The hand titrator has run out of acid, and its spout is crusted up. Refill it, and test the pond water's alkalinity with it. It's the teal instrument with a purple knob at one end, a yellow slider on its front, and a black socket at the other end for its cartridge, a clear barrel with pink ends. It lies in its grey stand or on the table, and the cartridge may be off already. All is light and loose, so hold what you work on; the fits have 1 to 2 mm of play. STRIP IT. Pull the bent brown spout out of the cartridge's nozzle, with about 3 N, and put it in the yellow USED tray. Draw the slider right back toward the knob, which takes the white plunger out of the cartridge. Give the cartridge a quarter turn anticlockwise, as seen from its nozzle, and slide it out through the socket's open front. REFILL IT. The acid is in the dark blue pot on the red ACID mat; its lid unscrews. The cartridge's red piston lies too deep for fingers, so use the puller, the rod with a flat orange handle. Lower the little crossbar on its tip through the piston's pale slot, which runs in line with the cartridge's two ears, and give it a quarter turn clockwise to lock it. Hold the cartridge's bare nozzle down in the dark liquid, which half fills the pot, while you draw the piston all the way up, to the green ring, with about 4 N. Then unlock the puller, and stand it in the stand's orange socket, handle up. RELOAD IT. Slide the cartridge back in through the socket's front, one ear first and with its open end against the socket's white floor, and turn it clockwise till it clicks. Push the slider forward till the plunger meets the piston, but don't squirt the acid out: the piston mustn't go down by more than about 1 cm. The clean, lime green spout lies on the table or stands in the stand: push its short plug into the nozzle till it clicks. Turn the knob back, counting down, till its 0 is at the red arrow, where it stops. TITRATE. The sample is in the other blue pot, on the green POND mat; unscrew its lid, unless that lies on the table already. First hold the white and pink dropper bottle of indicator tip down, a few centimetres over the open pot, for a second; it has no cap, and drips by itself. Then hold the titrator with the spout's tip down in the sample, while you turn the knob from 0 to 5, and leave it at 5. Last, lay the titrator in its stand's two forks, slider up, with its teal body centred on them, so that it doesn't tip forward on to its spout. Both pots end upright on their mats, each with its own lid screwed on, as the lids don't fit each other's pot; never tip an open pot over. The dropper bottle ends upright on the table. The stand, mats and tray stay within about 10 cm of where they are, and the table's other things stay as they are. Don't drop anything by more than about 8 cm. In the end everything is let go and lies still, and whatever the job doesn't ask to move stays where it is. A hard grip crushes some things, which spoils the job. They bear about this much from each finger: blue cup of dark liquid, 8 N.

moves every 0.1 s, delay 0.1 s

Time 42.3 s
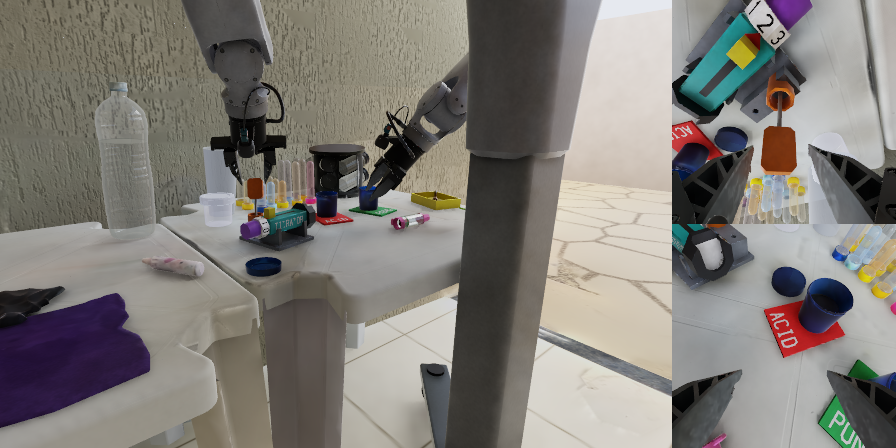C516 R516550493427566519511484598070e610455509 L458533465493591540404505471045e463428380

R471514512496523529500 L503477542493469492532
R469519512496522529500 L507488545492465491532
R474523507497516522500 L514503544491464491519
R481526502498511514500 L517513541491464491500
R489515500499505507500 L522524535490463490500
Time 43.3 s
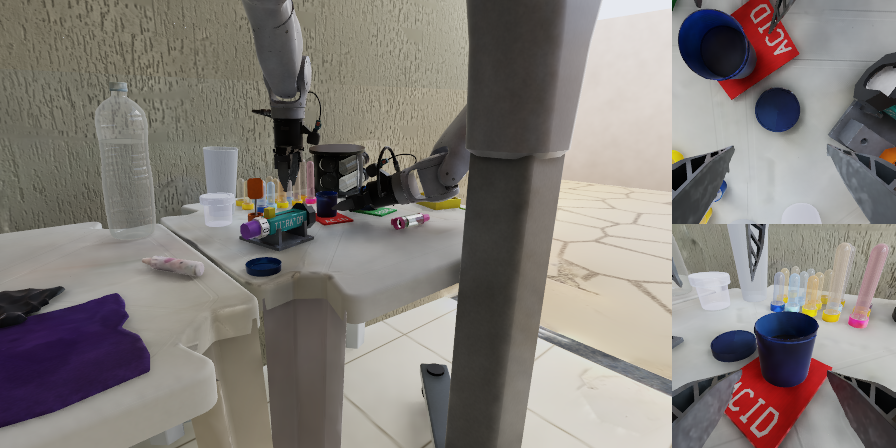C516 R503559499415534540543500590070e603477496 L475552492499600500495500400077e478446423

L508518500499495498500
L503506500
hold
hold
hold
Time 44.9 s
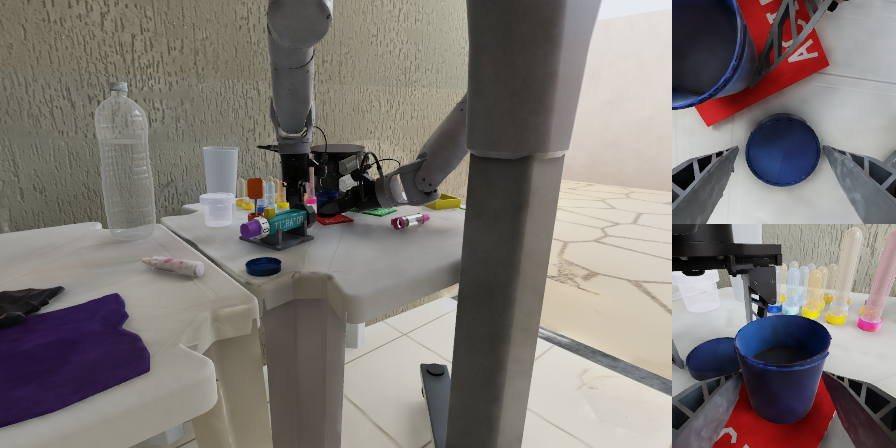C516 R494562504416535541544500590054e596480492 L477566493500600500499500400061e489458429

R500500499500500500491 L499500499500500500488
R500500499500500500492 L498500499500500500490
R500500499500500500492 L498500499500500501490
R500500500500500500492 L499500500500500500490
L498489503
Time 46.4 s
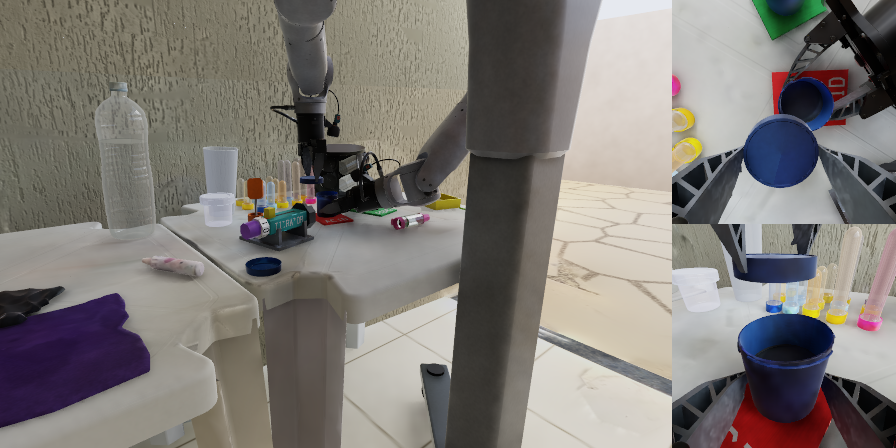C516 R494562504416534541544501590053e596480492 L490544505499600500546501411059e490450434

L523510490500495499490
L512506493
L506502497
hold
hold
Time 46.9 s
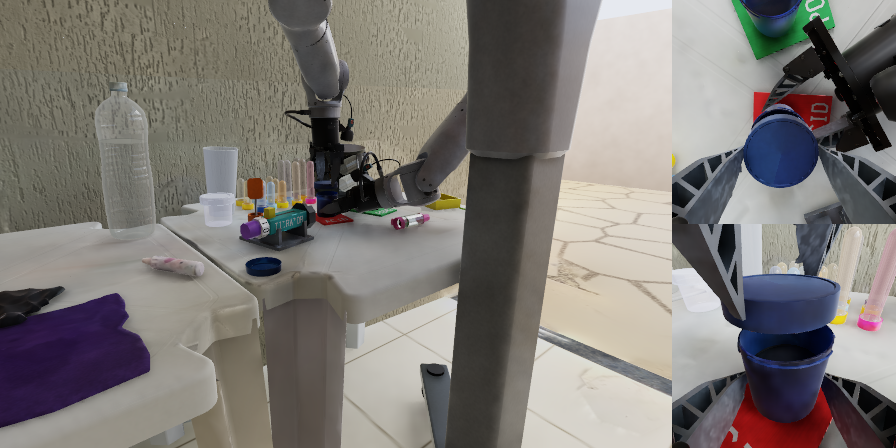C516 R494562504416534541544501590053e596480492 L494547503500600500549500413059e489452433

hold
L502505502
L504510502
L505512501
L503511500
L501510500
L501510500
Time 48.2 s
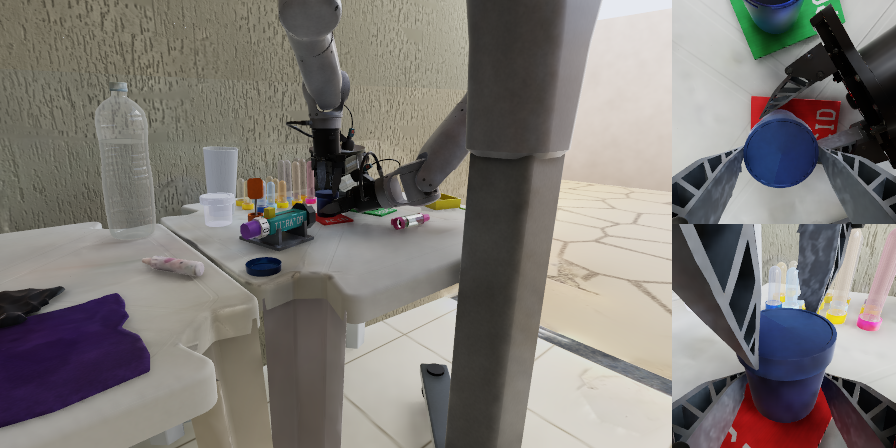C516 R494562504416535541544500590053e596480492 L495553503500600500543500410059e492454434

L501500501499533501490
L501500502500540501490
L501500502500543500490
L501500502500543500490
L501500502500543501490
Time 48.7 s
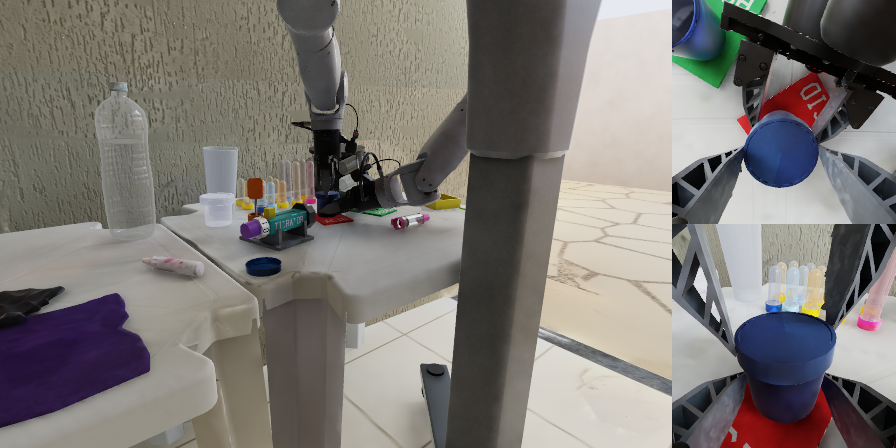C516 R494562504416535541544501590053e596480492 L495553504500600500466500406059e492451436

L501500501500542501490
L502500501500543500490
L502500501500543500490
L502500500500535500490
L502500500500528500490e503488507
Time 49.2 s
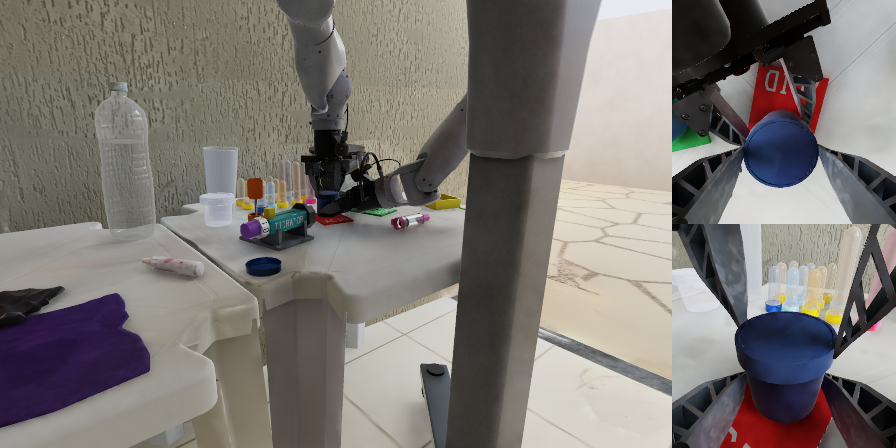C516 R494562504416534541544501590053e596480492 L496553505500600501415501448059e492448437

L501500500500515501490e504491506
L501500499499504501490
R500500500500500500518 L501500500499500500518
R500500500500500500518 L501500500500500500518
R500501501500500499512 L501500500500500500512
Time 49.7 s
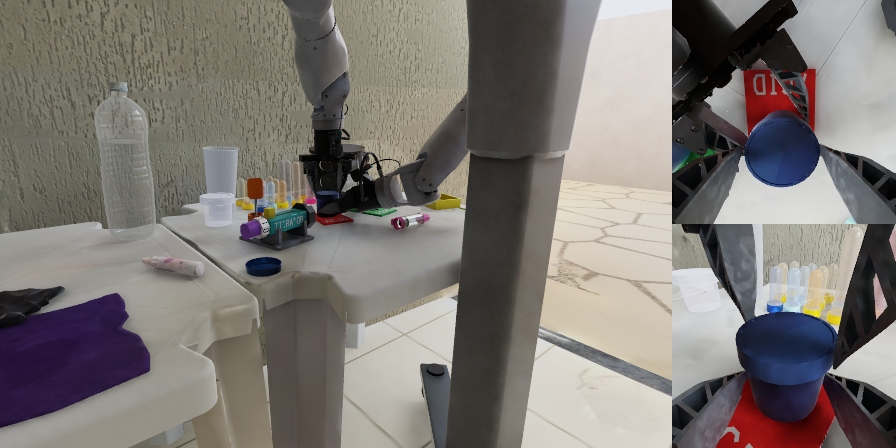C516 R494562503415534541544501590068e596480492 L496553505501600500409501459074e493446439

hold
hold
hold
hold
R512496495502497491500 L499488497500498499500
R523492490504495482500 L497476493500495498500
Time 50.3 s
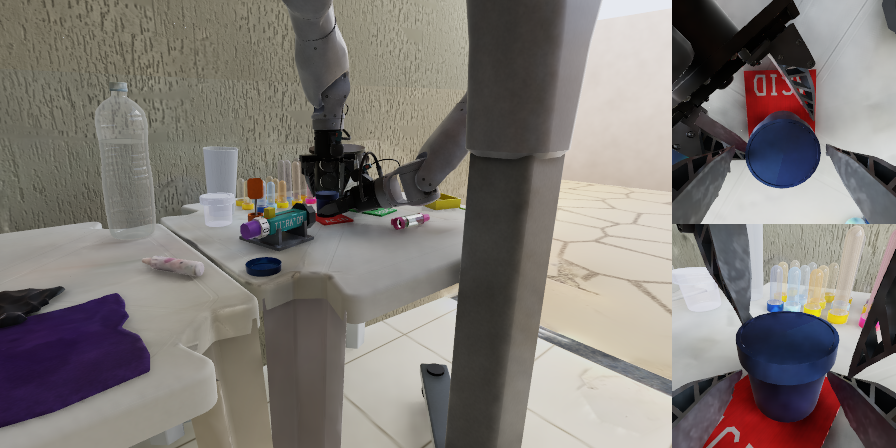C516 R497563501419543539541495591069e598474497 L496550503502600500410501457075e488443435

R536483486506490473500 L487466482500483493500
R545478481507485466500 L481464470499473487500
R546474481506482466500 L474470461498467485500
R544475482504480467500 L475477458498465484500
R541478484502478468487 L476486457498465484482
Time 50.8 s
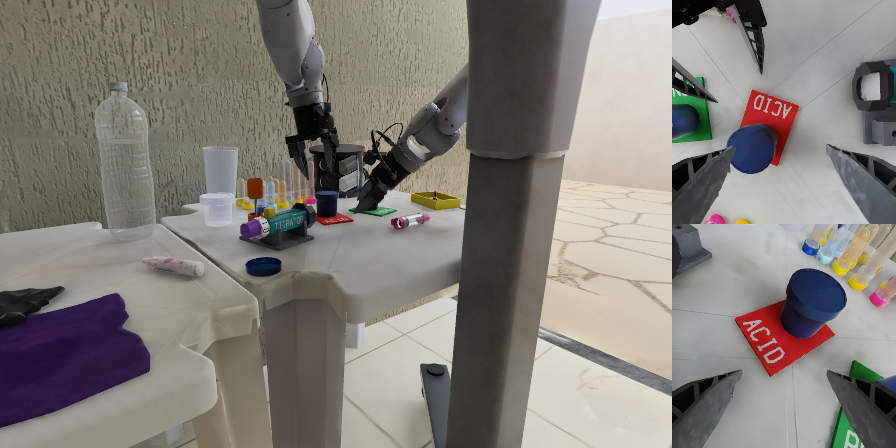C516 R519556491445579526505473596069e603457509 L489537489523597503441516421075e474435420

R538479484500477468487 L475491457498464484482
R534483486498475469492e486463509 L477496456497464483490
R528487486495473472500e474463504 L477500455497464483500
R527495488494476475500 L478505456497464483500
R525500491495478478500 L479509457497464483500
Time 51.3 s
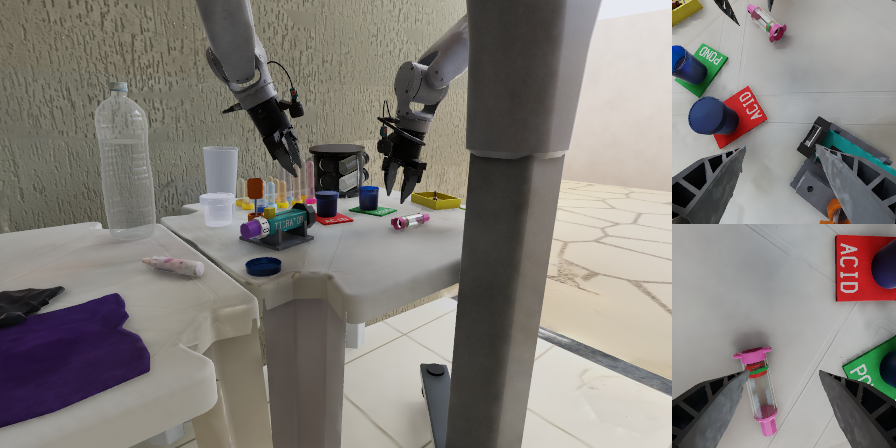C516 R541551480494600501448496585057e595438514 L477535466546585524514520403058e464436389

R516508495497488488500 L480514457497464483500
R507513499500496498500e482495495 L481517457497464484500
R505510498e487495496 L484523459496465484500
R502503500 L487528462496467484500
R498499501 L492529474497476489500
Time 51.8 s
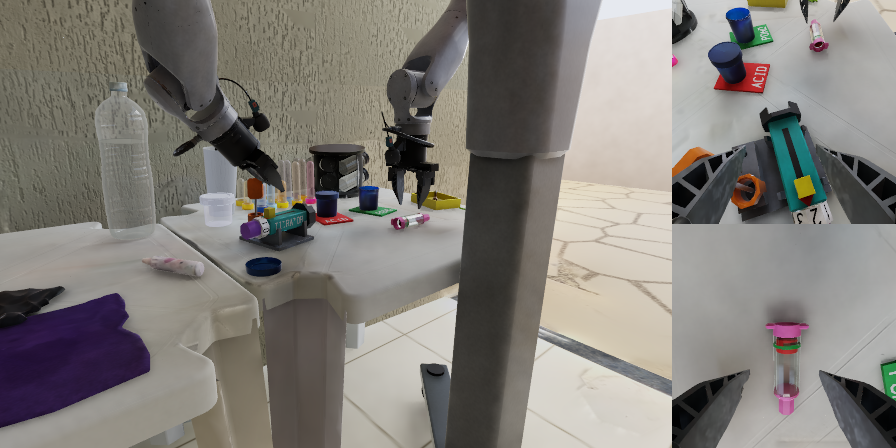C516 R544555479500600499442501581057e587433512 L469544449547573550571504429058e464440371

L498527484497484493500
Re493495498 L502515494499493497500
Re493495498 L502507496
hold
hold
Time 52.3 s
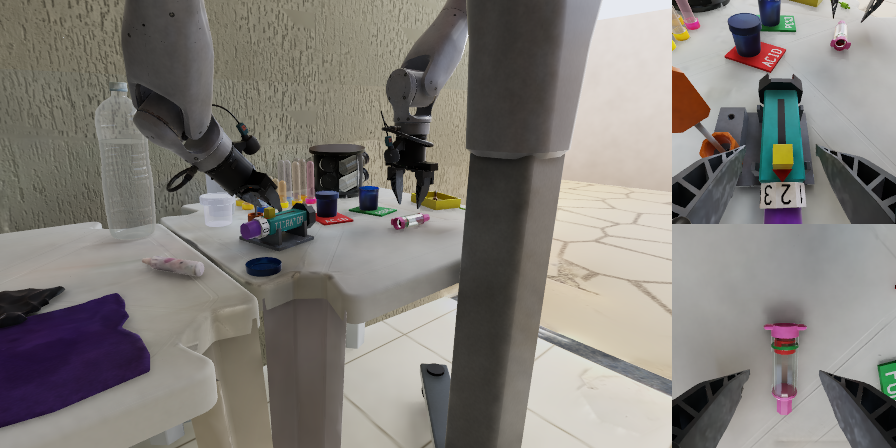C516 R544555479500600499442500581057e585433512 L469549446544572554577500437058e465443369

hold
hold
R500511499500501500485 L504506503500500500492
R500521500500501499485 L507512508500500500492
R503525499500500499492 L512518512499500499495
R502523498 L514521514
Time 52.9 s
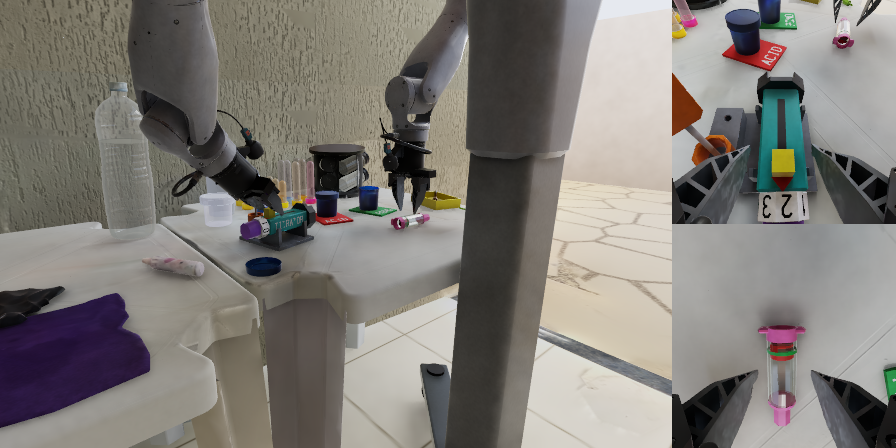C516 R544562479500600500442500582042e583436511 L473555450544572554577499437050e465446372

R502517498 L513519512
R501513499 L510515510
R501507499 L504508506
R501503499 L501503502
R500501499500500500460e495498498 L499500501500500500460
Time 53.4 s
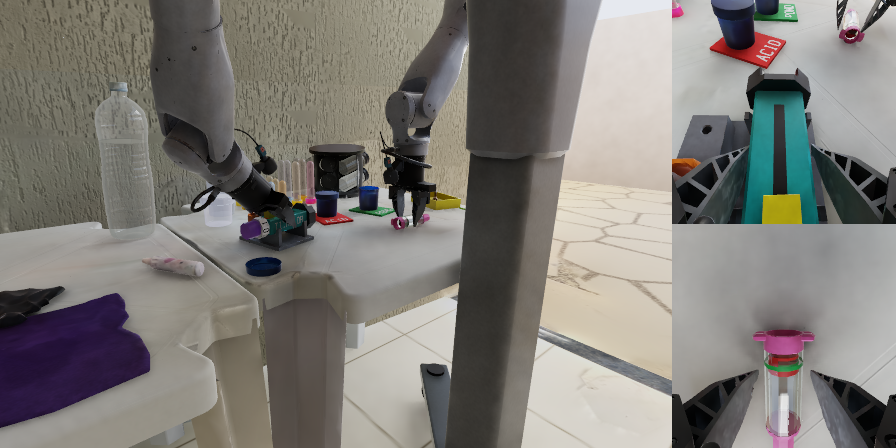C516 R544566479500600500442500582042e582440509 L476560453545572553577499437050e466450377

R500501500500500500460 L500499501501500500460
R500500501500500500472 L501499500500500500460
R500500501500500500473 L500500500500500500460
R500500501500500500473 L500500500500500500460
L500493500
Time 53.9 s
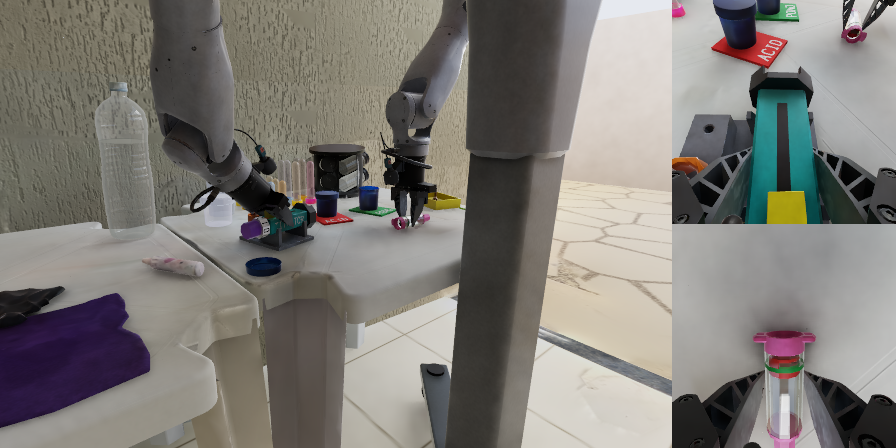C516 R544566479500600500442500582028e581439509 L476560453545572554577499437040e466449376

L500487500
L502477501
L502470502499500499490
L517465509493498495490
L531463516488496492490
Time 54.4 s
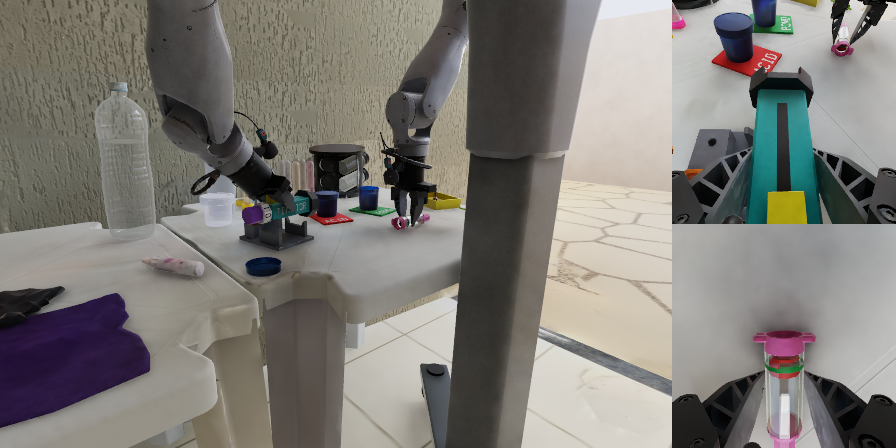C516 R544566479500600500442500582028e582438510 L479550453546574549578492439040e465444374

R499487503502498505490 L545465522485497489490
R498474507504497511490 L547471522483496487490
R496459519505495517490 L551475523482497487490
R494451529506494520490 L551478523482497487490
R492449539507495521490 L553480523482497487490e502510534
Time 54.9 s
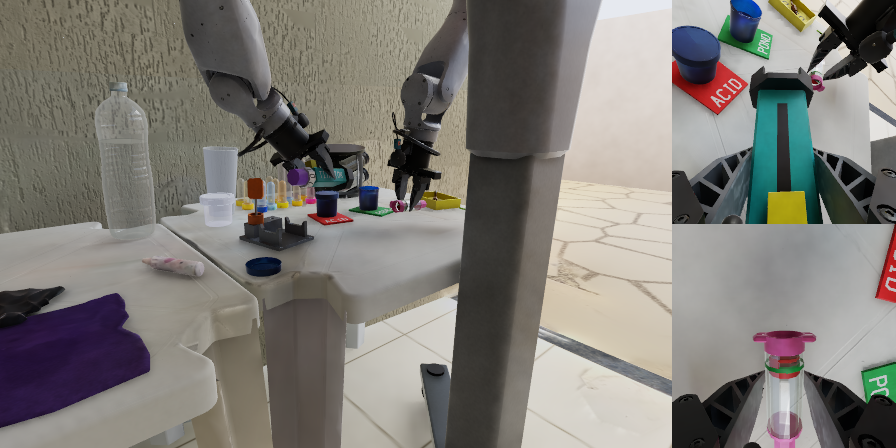C516 R542552485478597505437481576028e593429513 L503536463560574529577456454040e464441383

R492451543506496520490 L552482522481496487490e505513536
R491454546507496521490 L553484523480496486490
R489454547508495523490 L552486522480496487490
R489462533506497518490 L543489519484497490490
R489469520504499512490e528492496 L533492514488498492490
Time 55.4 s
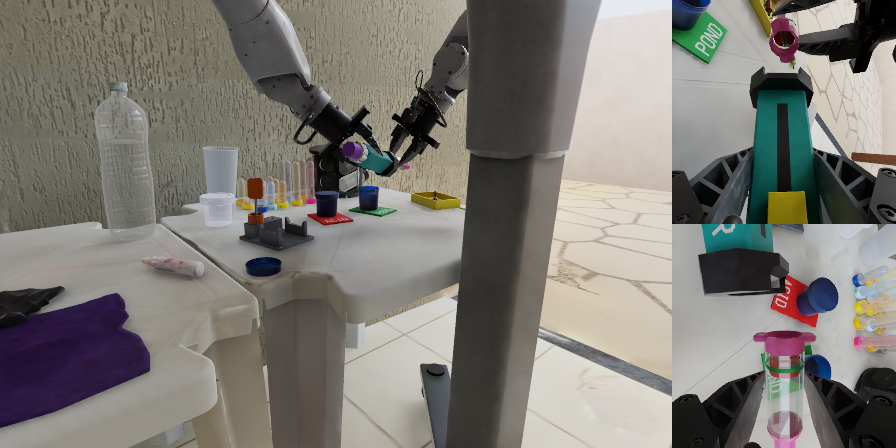C516 R535529505442581512443450565028e614415515 L530528473576564508565426483040e467446400

R493485500502499506490e514500498 L516497508494499496490
R500498489 L505499503e501491511
R501502488 Le499489507
R501501495
R499500499
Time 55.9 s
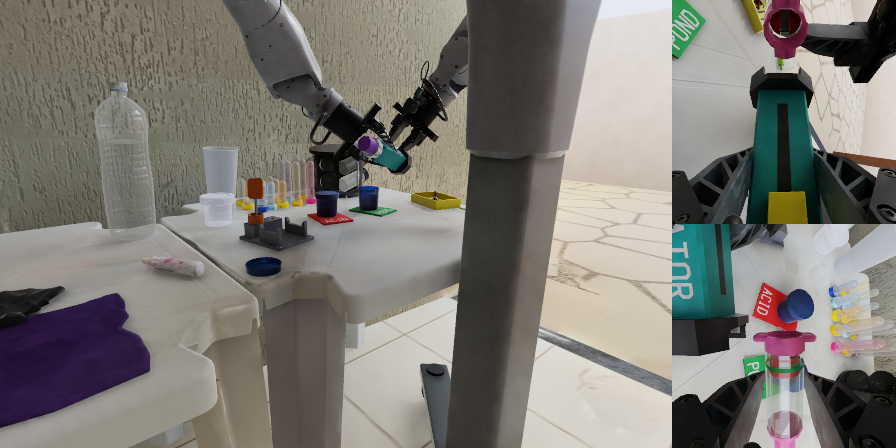C516 R535527503439578513445447564028e618414514 L532527474577563507563424485040e468446406

hold
hold
hold
R502502498500501501490
R504504496500502503490
R506506494499502503490
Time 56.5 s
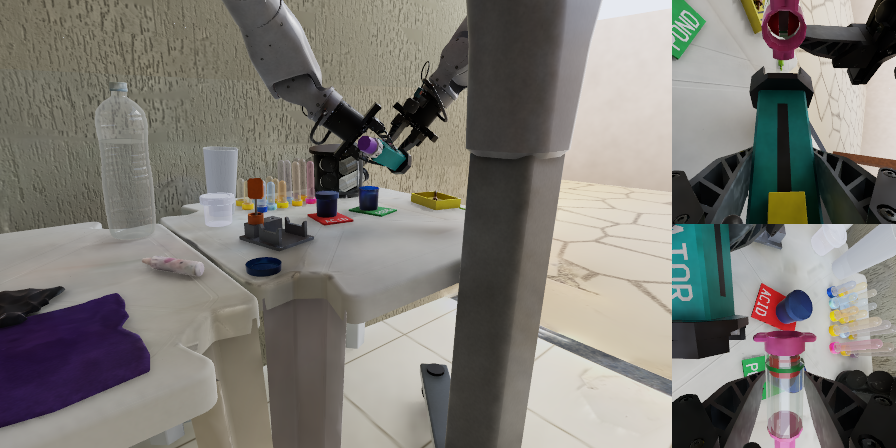C516 R535527502437576514447445565028e619416514 L533527474577563507563424485040e468446406

R507507493499502503490
R507508492
R509509489
R509509489
R509509490
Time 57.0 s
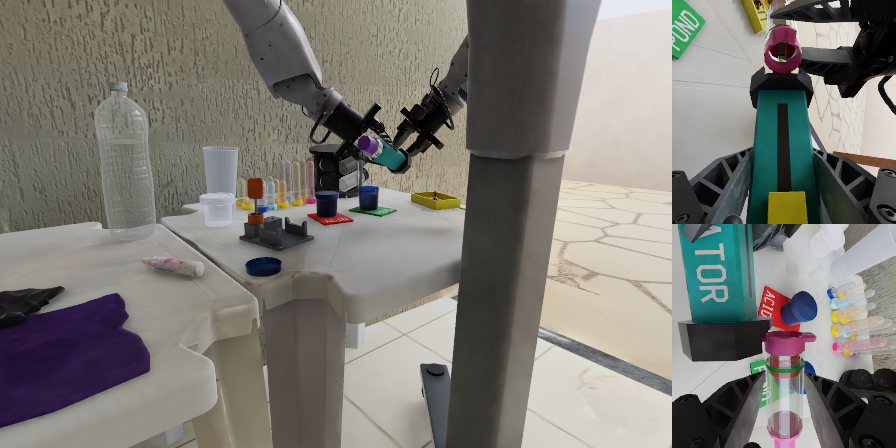C516 R537530499435575515450444566028e620419515 L533527474577563507563424485040e468446406

R508509491
R508509491
R507508491
R507507492
R506507493
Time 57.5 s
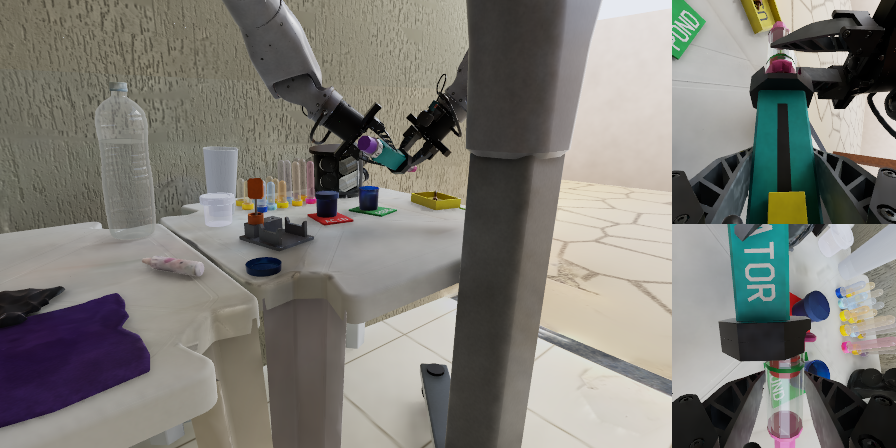C516 R541534495435575515450444566028e619422515 L533527474577563507563424485040e468446406

R506507493
R505505495
R503502497
R502501499
R502501499
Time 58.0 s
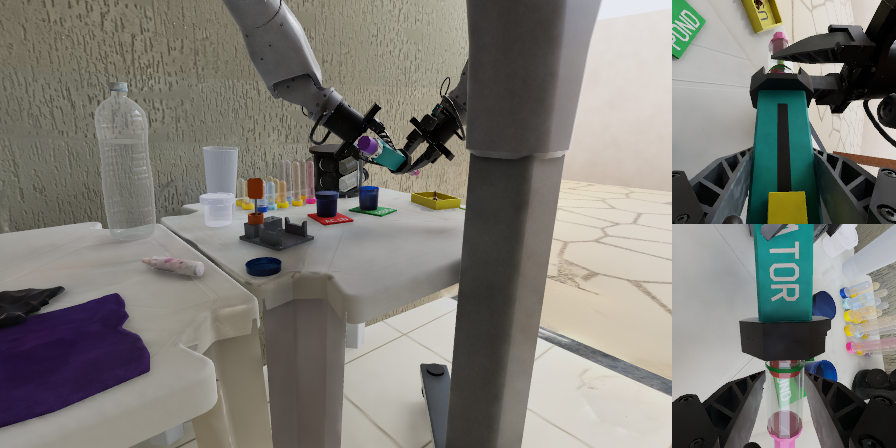C516 R542535493435575515450444566028e619422515 L533527474577563506563424485040e468445406

R502501499
R502501499
R501501499
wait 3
R501501499497498495490 L500501501504502504490
R501501499494497492490 L499501501507504509490
R498498502493495490490 L497500502511506514490
R498497502491494487490 L496500503514507517490
R497496503490493487490 L495499503515507518490e495479497
R496496503491493487490 L494500503515507518490e496480498
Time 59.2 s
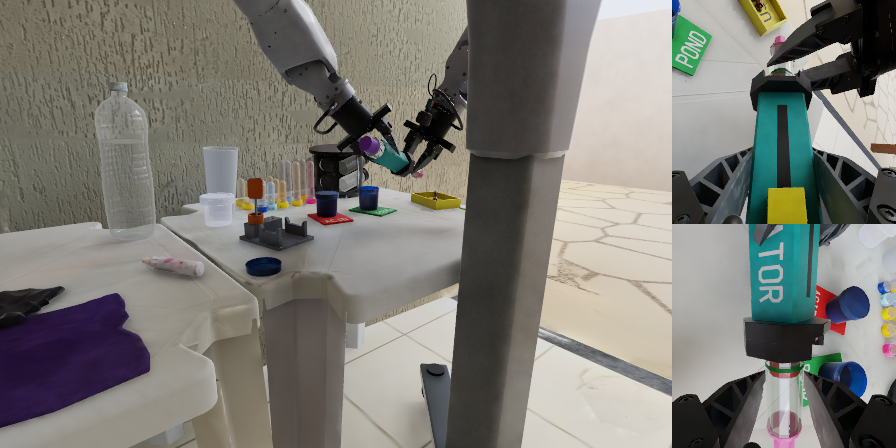C516 R544536492456589493433472568028e613415515 L533528475559580514577449462040e467440404

R496496503491493487490 L494501502514508519490
R496497502490492487490 L494501501514508519490
R496497502490493487490 L493501501514508519490
R496497501490493486490 L493502501514507519490
R496499501492494489490 L494503500511506516490
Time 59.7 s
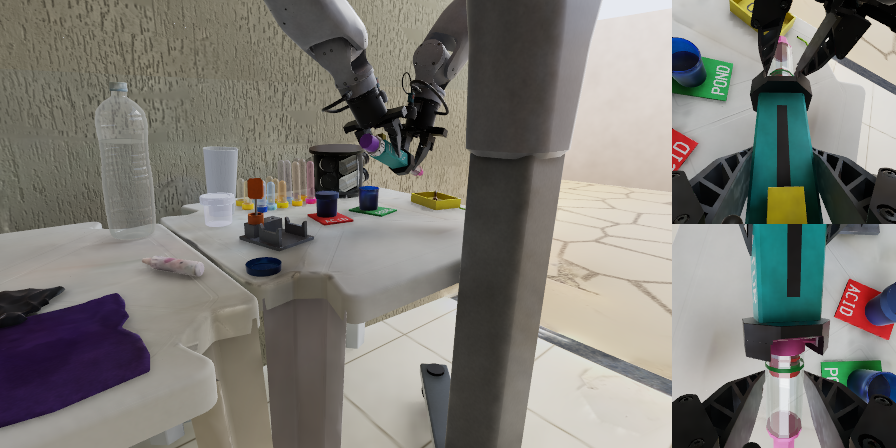C516 R544535492482594472422503562028e603411514 L531528476534589529581487443040e466435403

R496500500494495492490 L494502500509505513490
R497500500497497496490 L496502500505502507490
R497500500 L496503499501500503490
R497499500 L497502499
R498499500 L497502499
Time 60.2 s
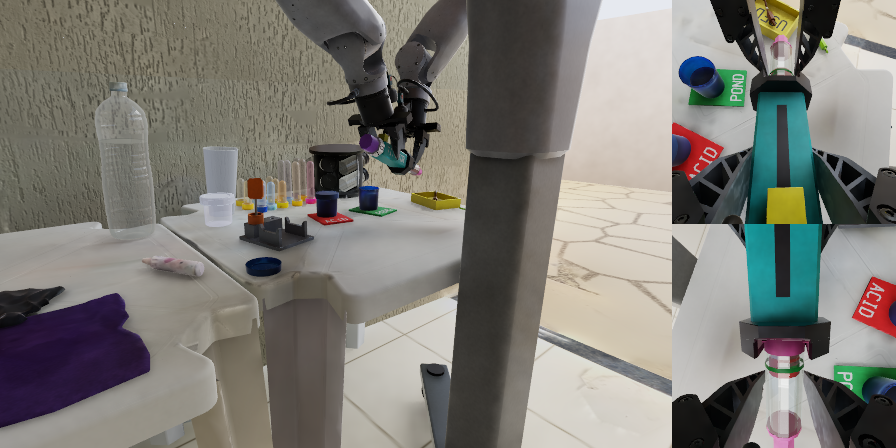C516 R544535492488594467420510559028e597412513 L531528476528590533580497440040e465435403

R498499500 L497502499
R498499500 L496502499
R498499500 L497502499
L497502499
L498502499
L498502499
L499501500
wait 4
R500500500500500500518
R500500500500500500518
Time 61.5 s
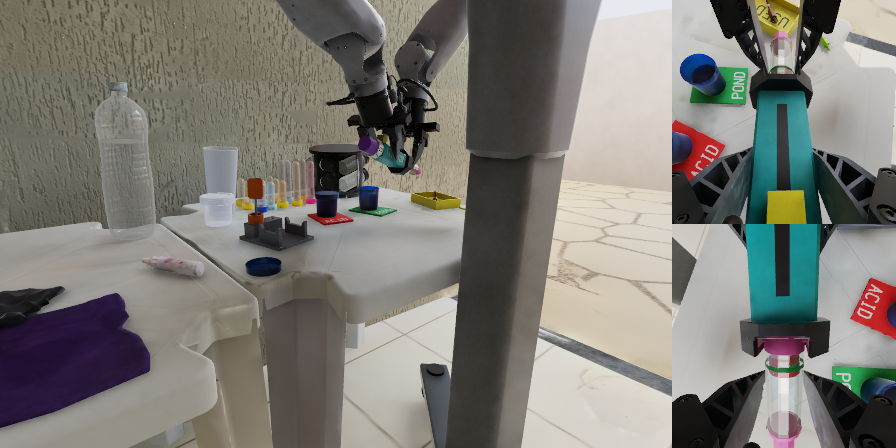C516 R544535492488594467420510559030e597412513 L530529476527590533580498440040e465435403

R500500500500500500515
L503498500
L503498500
L503498500
L502499500
